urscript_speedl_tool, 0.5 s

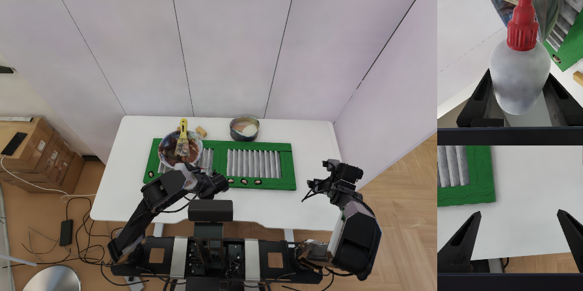R 386 869 363, 8 82 57, 99 0 -13, 97. L -165 909 450, -54 32 78, -23 83 -50, 55. Camera 1054, -2 85 53, 100 2 0

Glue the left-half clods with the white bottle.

speedl(in_tool([0.000, 0.000, 0.000, 0.00, 0.00, 0.00]), a=5) # right
rq_move(0) # right
speedl(in_tool([0.004, 0.062, 0.012, 0.03, -0.09, 0.27]), a=5) # left
rq_move(216) # left
